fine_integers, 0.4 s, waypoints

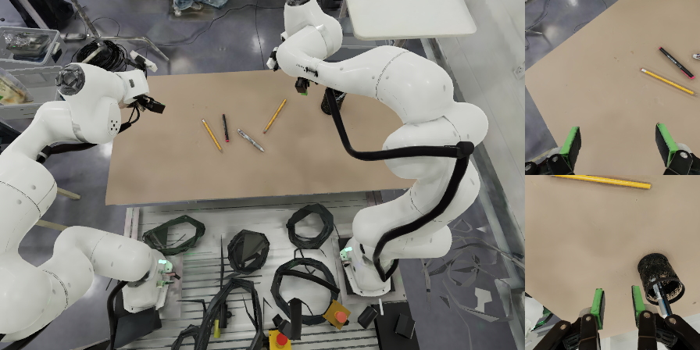R 541 -213 196, -4 -17 -98, 93 -36 3, 30. L 469 305 261, 48 -17 -86, -54 -83 -13, 80. Camera -164 -13 1057, 40 -3 -92, -7 -100 0
54052,-21319,19553,24858,17014,-1966,2950,46859,30450,26086,28703,-9044,8263,8000

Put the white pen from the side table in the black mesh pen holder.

46968,-6660,17275,27347,17540,2018,2998,46873,30431,26076,28705,-9046,8257,8000
